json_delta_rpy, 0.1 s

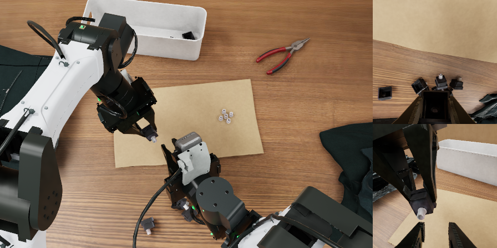R 318 41 128, 82 54 -19, 53 -84 -8, 24. L 359 89 124, -18 -39 -90, 51 -82 25, 24. Camera 6 -7 910, 42 2 -91, 1 -100 -2

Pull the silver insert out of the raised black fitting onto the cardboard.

{"right": {"position": {"x": 1.4, "y": 1.4, "z": 0.0}, "grip": 0.25}, "left": {"position": {"x": 3.0, "y": -1.1, "z": 1.1}, "grip": 0.00}}
